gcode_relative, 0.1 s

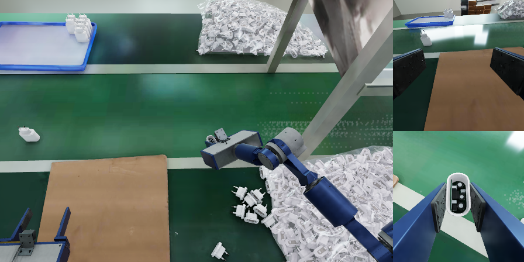R 625 -34 72, 57 31 -76, 47 -88 -1, 26. L 389 408 139, 93 2 -37, 1 -100 -4, 86. Camera 200 57 842, 52 -4 -85, -4 -100 3

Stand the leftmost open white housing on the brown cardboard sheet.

T1 G91 G1 X-14.6 Y13.4 Z-2.1 A-0.7 B0.2 C1.9 S21.2
